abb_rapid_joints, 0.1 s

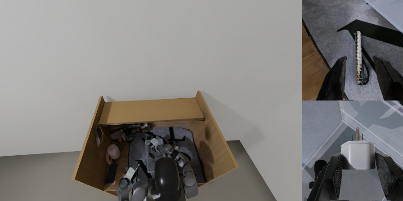R joints -63 -12 44 18 60 60 -18, 334 63 52, 43 43 -79, 71 -71 0, 39. L joints 47 22 31 -45 -8 23 -49, 132 218 69, 67 -30 -67, -49 -86 -10, 35. Camera -93 65 1111, 69 2 -72, 1 -100 -2
T_ROB_R: MoveAbsJ [-62.6,-12.5,43.8,18.0,59.9,60.3,-18.0], vmax, fine, tool0;
T_ROB_R: g_MoveTo 39.2;
T_ROB_L: MoveAbsJ [47.0,22.2,30.9,-45.0,-7.6,23.1,-49.1], vmax, fine, tool0;
T_ROB_L: g_MoveTo 35.2;

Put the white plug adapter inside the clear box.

T_ROB_R: MoveAbsJ [-64.2,-10.1,47.0,23.4,56.9,57.2,-14.2], vmax, fine, tool0;
T_ROB_R: g_MoveTo 0.1;
T_ROB_L: g_MoveTo 35.6;
